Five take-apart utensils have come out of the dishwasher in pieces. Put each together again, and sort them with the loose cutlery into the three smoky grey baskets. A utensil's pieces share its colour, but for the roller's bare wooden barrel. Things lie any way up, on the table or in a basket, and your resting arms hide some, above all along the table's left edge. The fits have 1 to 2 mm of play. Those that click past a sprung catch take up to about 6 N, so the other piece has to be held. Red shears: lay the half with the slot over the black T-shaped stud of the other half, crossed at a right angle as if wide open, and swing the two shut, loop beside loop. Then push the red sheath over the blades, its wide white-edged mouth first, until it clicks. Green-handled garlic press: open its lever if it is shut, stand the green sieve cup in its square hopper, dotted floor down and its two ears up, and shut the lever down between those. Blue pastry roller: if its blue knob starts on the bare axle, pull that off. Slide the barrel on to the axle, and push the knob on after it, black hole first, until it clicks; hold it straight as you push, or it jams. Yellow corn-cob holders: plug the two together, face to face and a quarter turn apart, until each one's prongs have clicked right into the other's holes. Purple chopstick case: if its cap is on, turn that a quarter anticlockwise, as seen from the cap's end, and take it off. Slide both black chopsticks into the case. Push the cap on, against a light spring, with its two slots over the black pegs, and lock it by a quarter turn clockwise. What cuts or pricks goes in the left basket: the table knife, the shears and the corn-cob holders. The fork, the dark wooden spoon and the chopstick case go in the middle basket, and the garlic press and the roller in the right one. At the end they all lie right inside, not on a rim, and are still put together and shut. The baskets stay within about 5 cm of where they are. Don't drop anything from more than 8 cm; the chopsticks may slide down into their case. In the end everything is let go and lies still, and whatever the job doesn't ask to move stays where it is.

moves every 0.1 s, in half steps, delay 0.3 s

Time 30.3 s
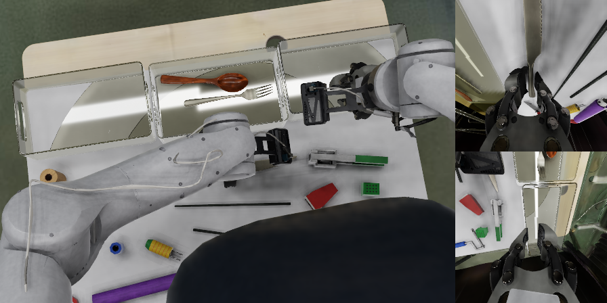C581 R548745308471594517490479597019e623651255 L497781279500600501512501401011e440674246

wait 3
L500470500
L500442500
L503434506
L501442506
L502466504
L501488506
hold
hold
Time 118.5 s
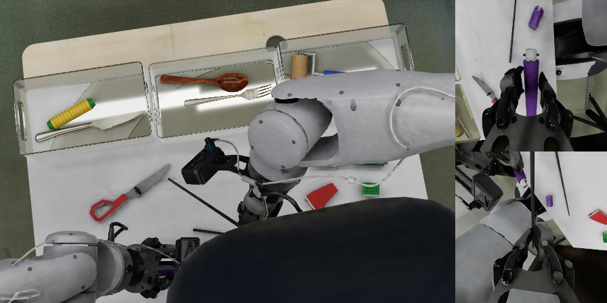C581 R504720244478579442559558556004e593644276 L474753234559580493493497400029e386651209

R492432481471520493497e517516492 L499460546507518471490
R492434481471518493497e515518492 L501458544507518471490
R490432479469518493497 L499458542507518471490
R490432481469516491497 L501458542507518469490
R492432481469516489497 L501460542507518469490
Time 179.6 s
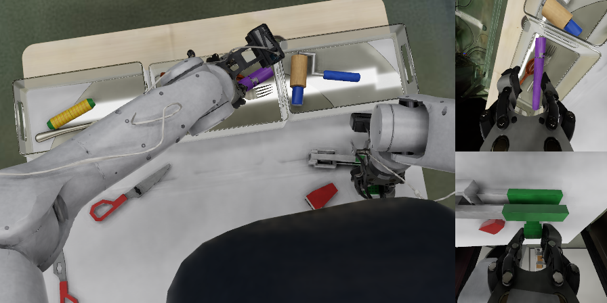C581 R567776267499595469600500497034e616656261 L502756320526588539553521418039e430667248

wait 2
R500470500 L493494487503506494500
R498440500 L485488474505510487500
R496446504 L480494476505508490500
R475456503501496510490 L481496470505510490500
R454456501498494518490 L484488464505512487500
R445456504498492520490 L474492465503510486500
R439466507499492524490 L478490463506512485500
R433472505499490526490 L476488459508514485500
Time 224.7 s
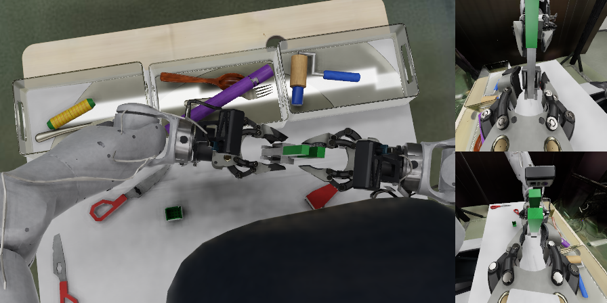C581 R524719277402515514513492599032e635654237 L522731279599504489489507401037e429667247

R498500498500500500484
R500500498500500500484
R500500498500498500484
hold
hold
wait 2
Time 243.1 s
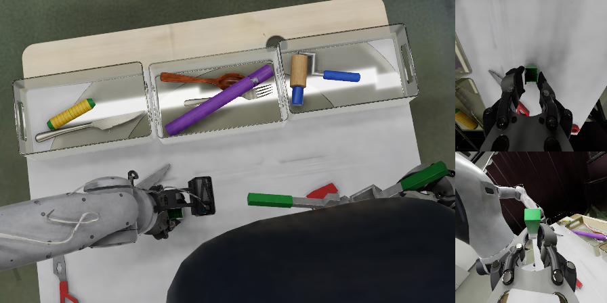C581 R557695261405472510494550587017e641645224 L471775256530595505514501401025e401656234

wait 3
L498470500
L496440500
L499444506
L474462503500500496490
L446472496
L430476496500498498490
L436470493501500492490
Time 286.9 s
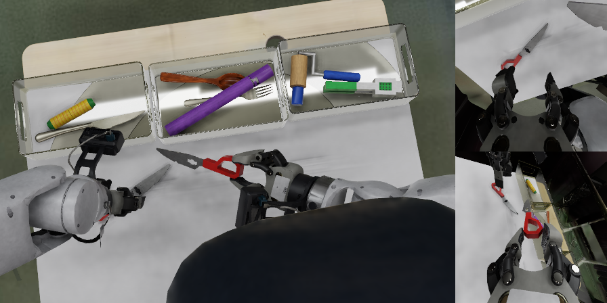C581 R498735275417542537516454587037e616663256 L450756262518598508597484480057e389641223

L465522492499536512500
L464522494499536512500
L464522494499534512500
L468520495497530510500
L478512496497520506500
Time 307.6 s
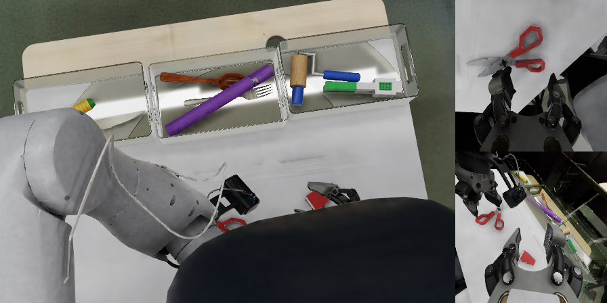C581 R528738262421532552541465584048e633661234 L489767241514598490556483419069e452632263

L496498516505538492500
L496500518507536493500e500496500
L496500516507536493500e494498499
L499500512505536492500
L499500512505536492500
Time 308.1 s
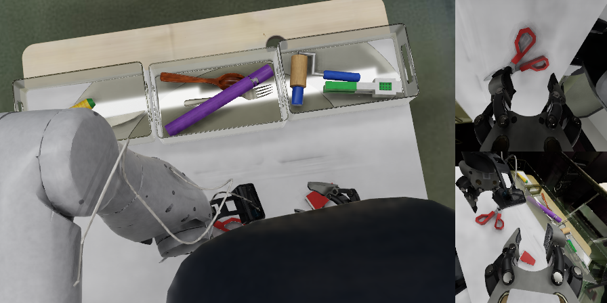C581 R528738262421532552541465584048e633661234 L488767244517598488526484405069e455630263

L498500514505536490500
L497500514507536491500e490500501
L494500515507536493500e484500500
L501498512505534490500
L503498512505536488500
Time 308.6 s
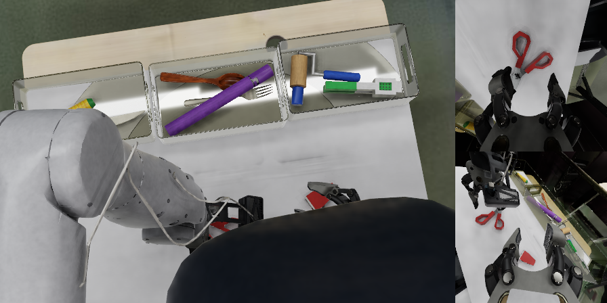C581 R528738262421532552541465584048e633661234 L487767246520597485488488402069e456629263

L497500512507536491500
L497500514507536493500e492500501
L497498512507534493500e484502500
L500498514505530490500
L503500508505524492500
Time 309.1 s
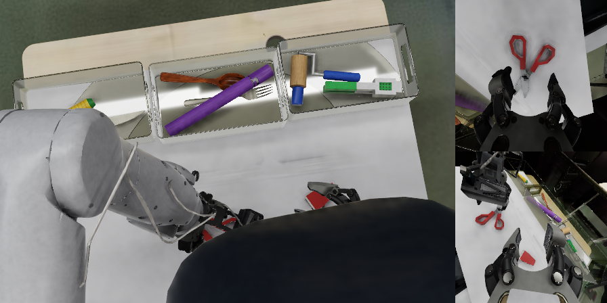C581 R528738262421532552541465584048e633661234 L486767248523596482457494410069e455629263

L499502510505518494500
L501500506502510496500e490502501
L499500506e488502501
L504498502
hold
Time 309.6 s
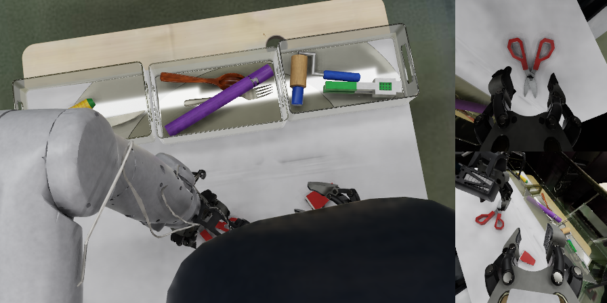C581 R528738262421532552541465584048e633661234 L485767250525595481440500420069e454630263

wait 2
L504518500498500504500
L504534498497502506500
L506534499498502504500
L502528498e488532499
L502524500e482530498
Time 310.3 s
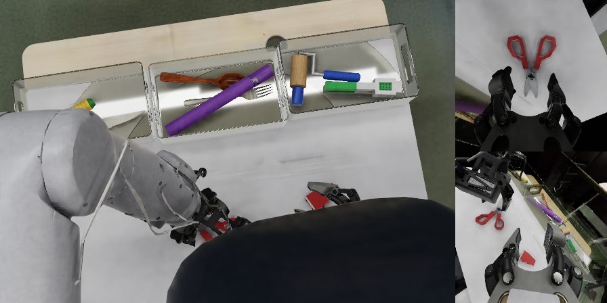C581 R528738262421532552541465584048e633661234 L486771250523595480440497420069e453633262

L504522498
L504518498
L502514498500500502500
L502512498
L502514498e486518497
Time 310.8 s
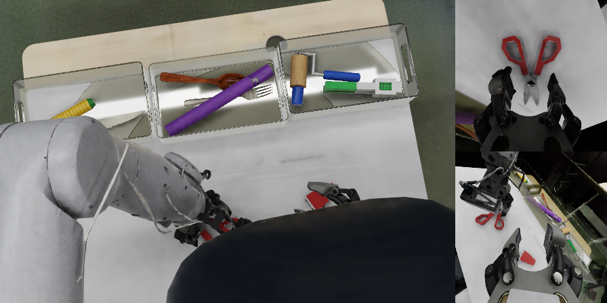C581 R528738262421532552541465584048e633661234 L487776250522595480440497420069e452639262

L500516500e482522496
L504510500
L504504500500498500460
L502502500500500500460
L500500500500500500460
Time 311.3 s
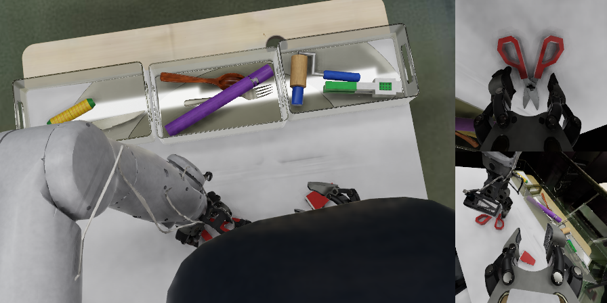C581 R528738262421532552541465584048e633661234 L487779249521596479440496420062e451642261

L500500502502500500462
L502500502502500500473
L502500502500500500473
L500500502500500500473
hold
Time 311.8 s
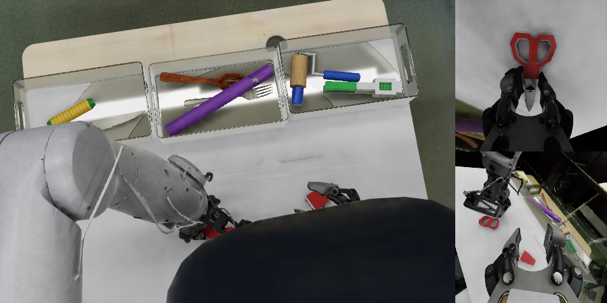C581 R528738262421532552541465584048e633661234 L487779249521596480440496420028e451643261

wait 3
R502508500501500488510 L502490502
R504514500502498478510 L502478502
R504514500503496472506 L502472502
R508518501502496466500 L502472502
R506516501502496464500 L498474498
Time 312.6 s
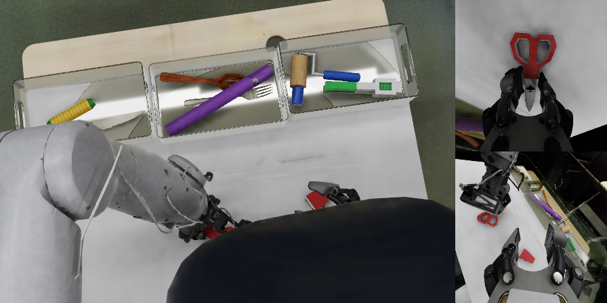C581 R528740262423538552537461584057e633660234 L487777249521596479440496420028e451641262

R506516501502496464500 L497474494
R502516500502494466500 L493474487
R500516500502494466500 L494476483
R500516500500492466500 L492476481e480480500
R500516498498490466500 L492476481e480480500
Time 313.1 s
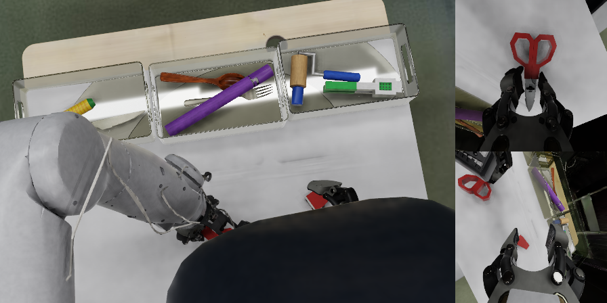C581 R532747262439562550518450585058e632659237 L486771248521596480440496420028e449635262

R502516502498490466500e480518522 L490486477
R498516502497490468500e475522523 L489494475
R498516502497490470500 L485498470
R498518498495488467500 L485500472
R500516504495488467500 L485500474
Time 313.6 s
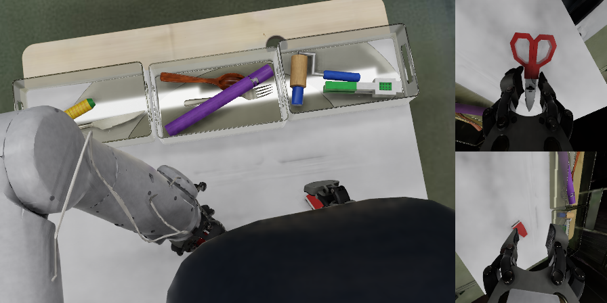C581 R535754262463582544492450587058e626663245 L483767242521596480440496420028e446631262

R498516504493486469500 L487500474
R499518506491486469500 L488500477
R499518508491486469500 L490500479
R497516508491486469500 L490500481
R499518506491486469500 L492500479
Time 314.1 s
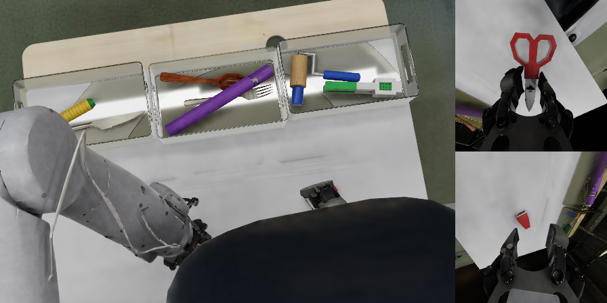C581 R538760261487593533468464588058e616668253 L480767236521596480440496420028e445631262

R497518506489486471500 L496500485
R498516504489488475500 L497500494
R495510508494492483500
R497508506496492485500
R502510504494492483500e454490531
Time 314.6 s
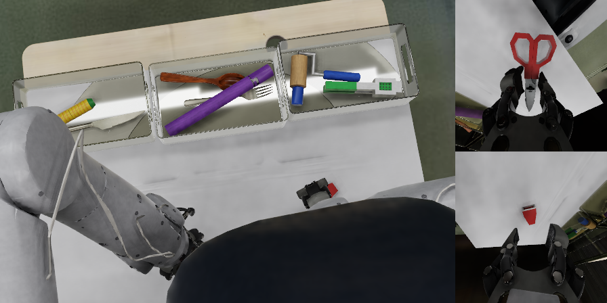C581 R540764261508597524452483586058e605670260 L479767233521596480440496420028e444632262

R500510504492492483500e448484535
R499508508494490483500
R499508506496492485500
R500506502499496492500
Re483488512
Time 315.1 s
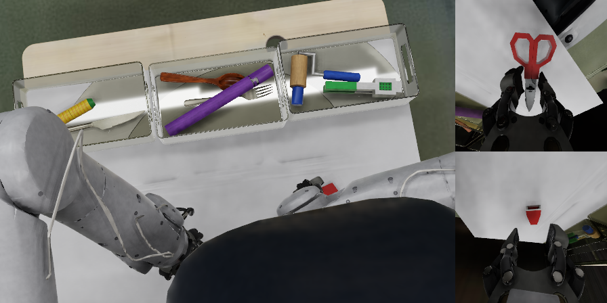C581 R541767261523596518444498583058e595670266 L479767233521596480440496420028e444632262

Re489488511
R498500504
hold
hold
hold
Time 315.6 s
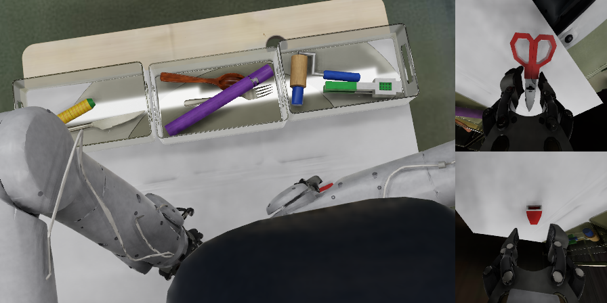C581 R541768261525595518443500582058e591670267 L479767233521596480440496420028e444632262

R502520504
R501534506
R506532503498502500500
R502528498e479494510
R504526500e476490514
R503518506
R502514504
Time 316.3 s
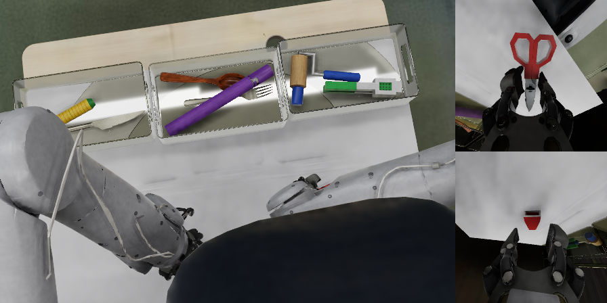C581 R541775262524596516444500583058e589670267 L479767233521596480440496420028e444632262

R500512502
R500514498
R502514498e483494508
R502516496e481492508
R502508504
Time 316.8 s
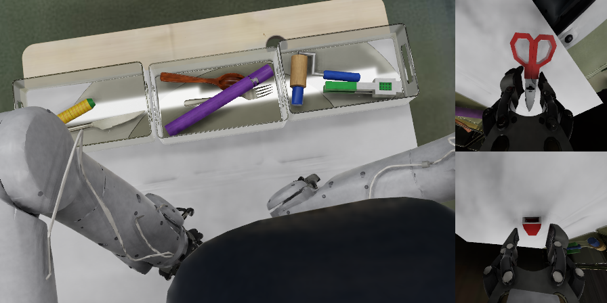C581 R542778263524596517444500583058e586670269 L479767233521596480440496420028e444632262

R500504502500500500460
R500500502500500500460
R500500502500500500460
R500500500500500500465
R500500500500500500465
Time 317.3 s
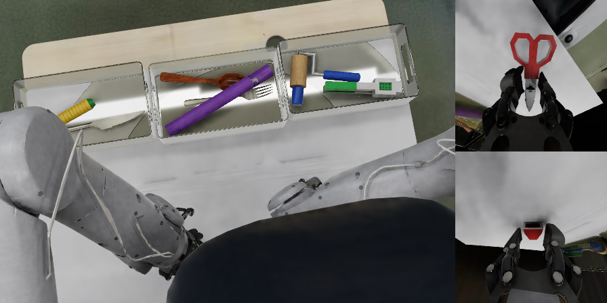C581 R542780263524596517444500583037e584669269 L479767233521596480440496420028e444632262

R500500500500500500465
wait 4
R498470500
R498440500
R497446506
R493446513504500519490 L513482507497500488490
R488436517507502531490e566440507 L527464515497500475490
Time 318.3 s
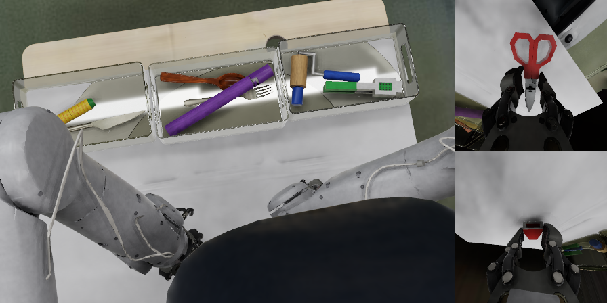C581 R542774262525596517444500583037e588665270 L479767233521596480440496420028e442631262

R492440519506504535490e577440498 L531448528495500467490
R494452521508502537490 L535440528494500463490
R498460518506504535490 L535440532496500465490
R498464516505506533490 L535442534496500465490
R501478512504504521490 L523464527498500478490
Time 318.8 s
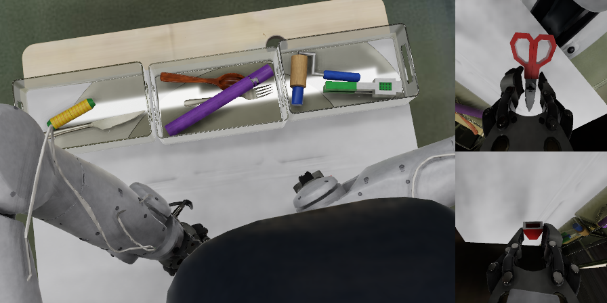C581 R537760266496597522447479582037e601655270 L487756236545586474440507421028e436627261

R501478510504504521490 L523464527498498478490
R491470513503502530490 L536448524495500467490
R501478510502502520490 L523464525500500478490
R502478514504504521490 L523464525500498478490
R493470513503502530490 L534446524495500467490
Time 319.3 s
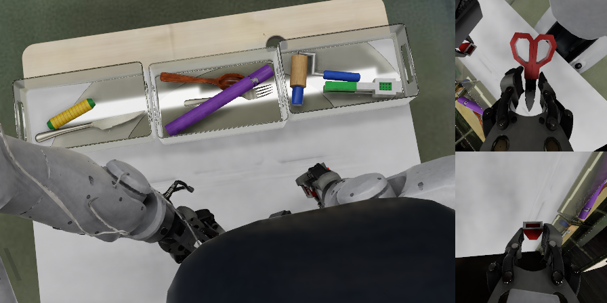C581 R535754268474593524455466582037e614650263 L494745241564571470443518420028e429624259

R503478512502504520490 L524464523498498478490
R502478514502504520490 L524466523498498478490
R491470513501502532490 L534448522497498468490
R501480512502504520490 L524464521500498478490
R504480515502504518490 L524464519498498478490
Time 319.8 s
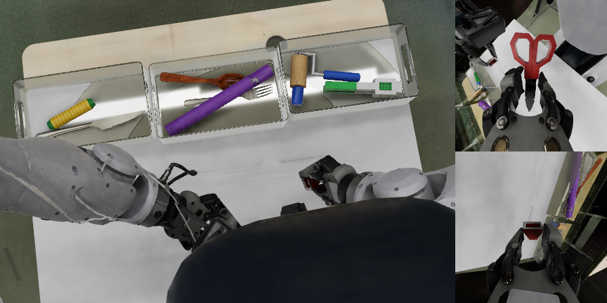C581 R532747271452584526466454582037e625646254 L502733246580552469449530419028e424626257

R492470515501500530490 L534448524497498468490
R502482516502502520490e524500464 L524464521498498478490
R504482517502502520490e520502468 L524464521498498478490
R493470511499500532490 L534448524497496468490
R500482514500502520490 L526464521499496476490
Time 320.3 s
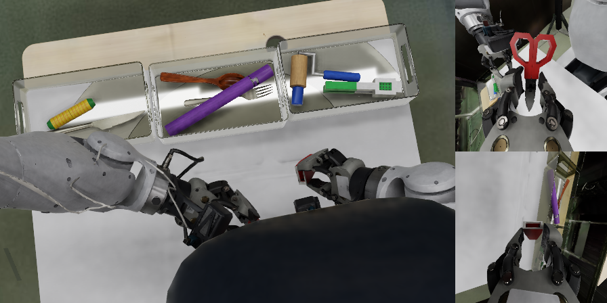C581 R531741274437573528476448582037e631645247 L508724250589535470457538418028e421630256

R500482514500502520490 L524464519499496476490
R491470513499500530490 L534448524497496468490
R500484514500502518490 L526462519498498478490
R499484512500500520490 L526464519498496478490
R493474511497498528490 L530452521497496472490
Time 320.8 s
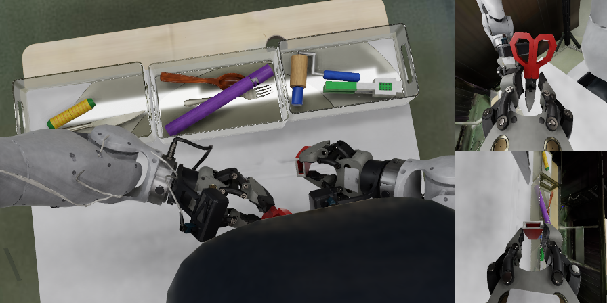C581 R528734277420553527490444582036e634645243 L516712255596508472471546416028e421636255

R498484514498500520490 L524462517499496476490
R497486510500500516490 L521470514500496480490
R495484508500498516490 L521470514498498482490
R497488508498498514490 L521472512500498484490
R497490508499500512490 L515478510499498488490e495524491
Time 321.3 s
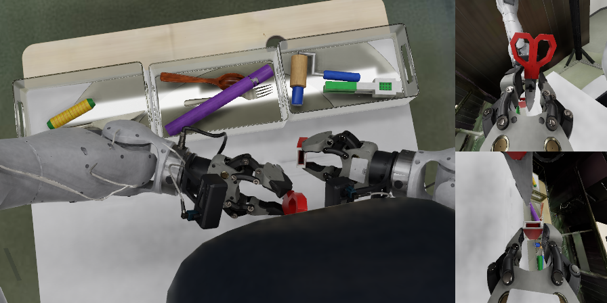C581 R527728279411538526499444583036e634646242 L521703258596490475482549415028e422642255

R498494504499500508490 L511482507499498490490e491524491
R498494502499500506490 L509484511499498492490
R498494504499500506490 L507486509499498492490
R498494504499500508490 L509486507501498492490
R498494504501500508490 L509486507501498492490
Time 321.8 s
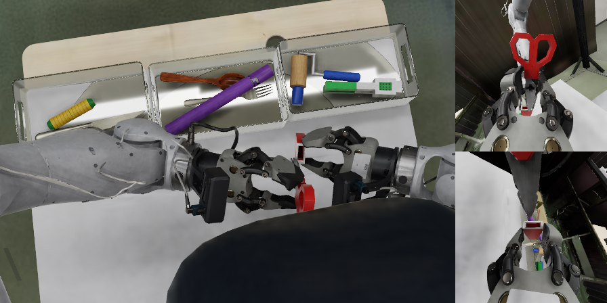C581 R526726280408529524504445583036e633648243 L524698260595479476489550414027e422647254

R498494504501500506490 L509486507499500492490
R498496502 L508490505e495518491
L504494502e493514491
L499496506
L502498502
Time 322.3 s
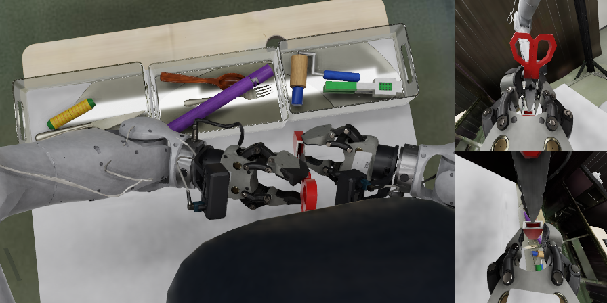C581 R526724281406525524507444583036e633648244 L526696261594475476491550414027e422649253

hold
L502498502
L502496502
L502496502
L502498502
L502498502
L502496502
L502496502
L502498502
L502498502
R503496494498496500490 L502496502
R507492491496492498490 L502496502
R508494497 L502496502
R504496502
hold
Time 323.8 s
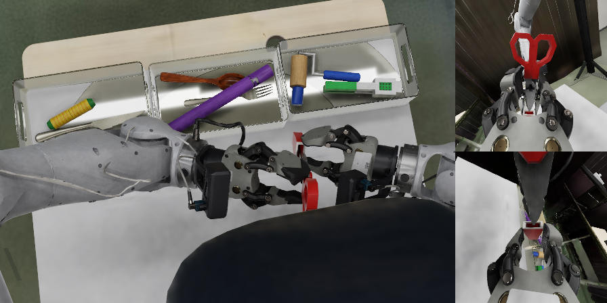C581 R526724280406526521504446584036e633648243 L526696261594474477492550414027e422650252

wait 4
R504502500
R506500501
R504500500
hold
hold
hold
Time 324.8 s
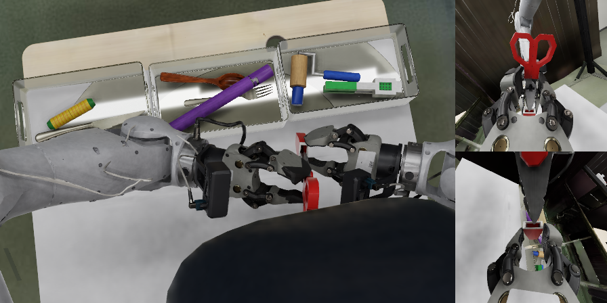C581 R527723280406526521504446584036e634647242 L526695262594474477492550414027e422650252

R500498500500502500490
R502496500
R502496500
hold
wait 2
R498496498
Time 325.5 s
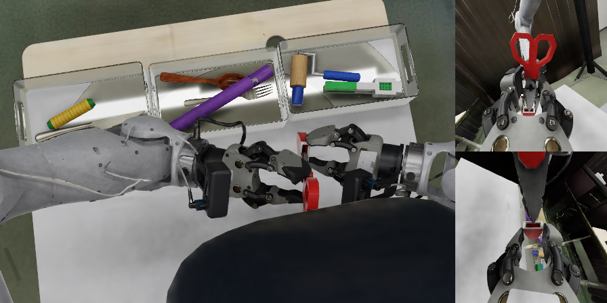C581 R527723280406526522504446584036e634647242 L526695262594474477492550414027e422650252

R496492496
R499488494
R499486492
R497490494
R494492495 L498506502
R494492495 L498506502
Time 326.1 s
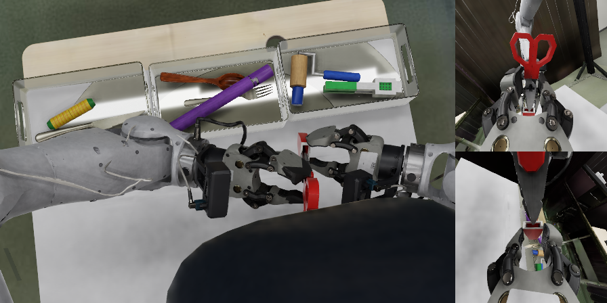C581 R528721279406527522504446584036e635646241 L526694261593473476492550414027e422650252

R494492495 L498506502
R494492495 L498506502
R494492495 L498506502
R492492495 L498506502
R492494495 L498506502
R494494495 L498506502
R494494495 L498506502
R494494495 L498506502
R494494495 L498506502
R494494495 L498506502
R494498499 L498506502
R496504504 L500506502
R497510506 L500506502
R499510506 L500506502
R499506506 L500504502
R507512509 L498496498
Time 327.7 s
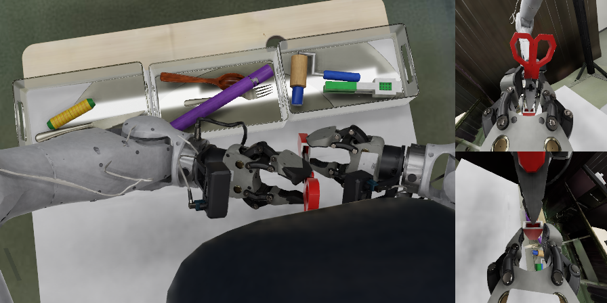C581 R527721279406525521504446584036e635646241 L526695262594474477492550414027e422650252

R509512509 L500496496
R509512509 L500496496
R509512509 L500496496
R509512509 L500496496
R509510507 L500496496
R508508505 L500494496
R506506505 L500494496
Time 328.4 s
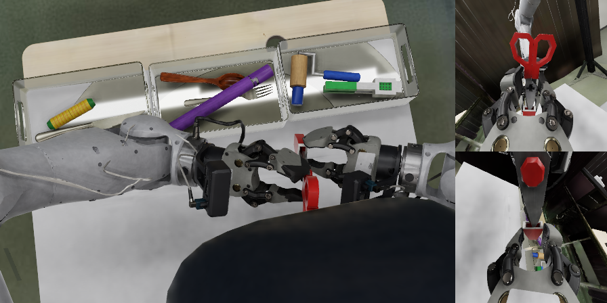C581 R526721279405525521504446584036e634647242 L526696262594475477492550414027e422650252

R504506504 L500496496
R504504502 L500496496
R504504502 L500496496
L502496496
hold
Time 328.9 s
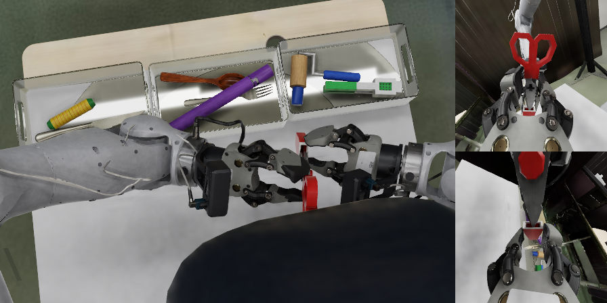C581 R527722280406526521504446584036e634647242 L526696262594475477492550414027e422650252

hold
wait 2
R502504500500500496490
R504506500501502492490
hold
hold
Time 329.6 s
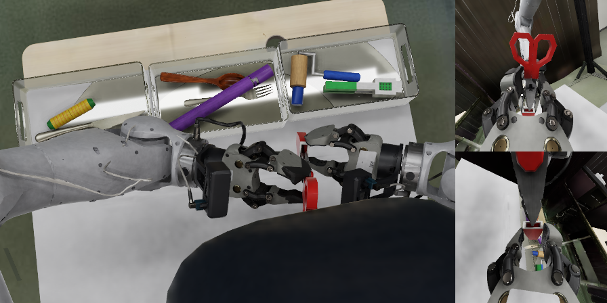C581 R527723280406527522504446584036e634647242 L526695262594474477492550414027e422650252

hold
hold
R500494496
R503490494498500500490
R501486492
R499484492
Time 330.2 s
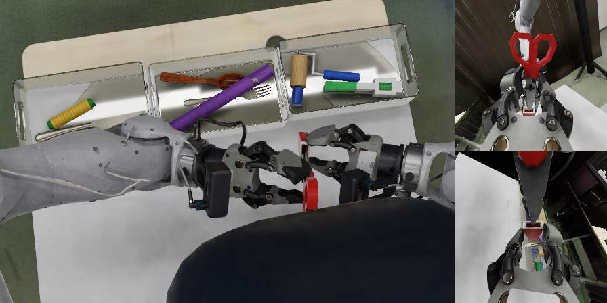C581 R527723280407529522503446584036e635646241 L526695262594474477492550414027e422650252

R499488494
R500496500 L498502502
hold
hold
hold
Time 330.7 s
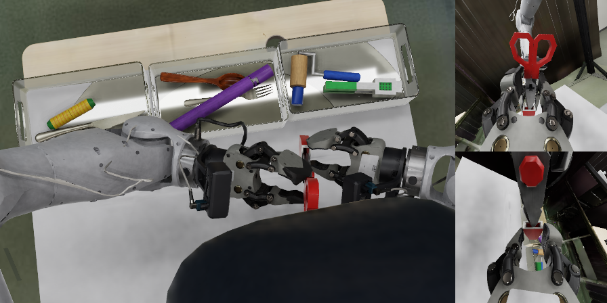C581 R527720278407529522503446584036e637644237 L526695261594474476492550414027e422650252

hold
R499484490
R500468480
R501460476
R500460478
R500466482
R498470484
R496472485
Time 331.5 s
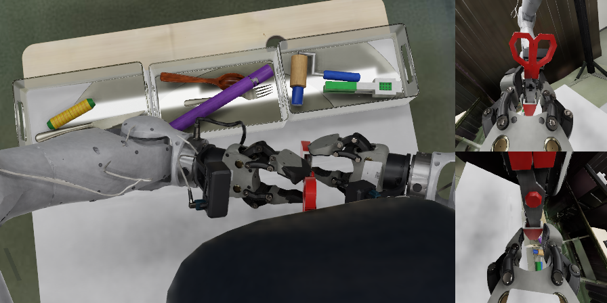C581 R527713274407530522503446584036e639642232 L526695261594474476492550414027e422650252

R494472485
R495480491
R496490498
R494492497
R494492497
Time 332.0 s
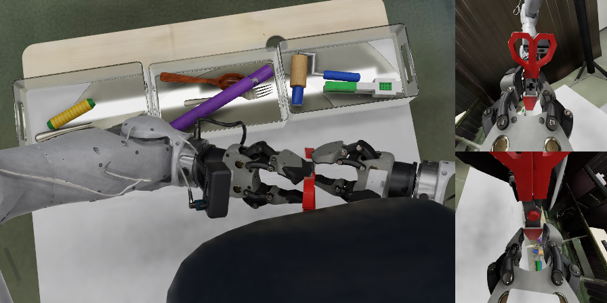C581 R527710271407530523503447584036e641641227 L526695261594474476492550414027e422650252

R496492498
R496492498
R494492497
R494492497
R494492497
R496492498
R496492498
R494492497
R494492497
R496492498500500502514
R496492498500500502514
R494492497502500502512
L503490494
L503492494
L502494496
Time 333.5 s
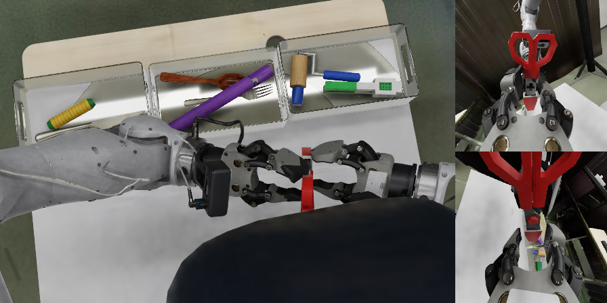C581 R527708271407529523504446584049e641641227 L526696262594475477492550414027e421650252

L502496496
L502496496
L502496496
R529492493
R556482486
R544486499
R545498509492510495511
